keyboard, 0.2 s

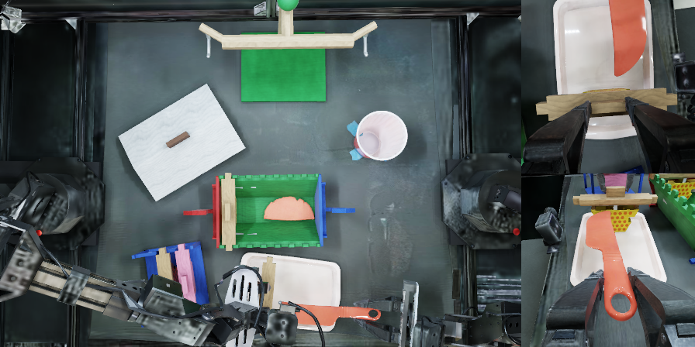R 176 821 -224, -96 26 10, 10 -1 99, 21. L -9 804 -194, 46 89 -5, -10 0 -99, 33. Camera 900, -2 100 7, 100 2 0

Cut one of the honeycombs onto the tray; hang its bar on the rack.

R> x21 L> a1 x33
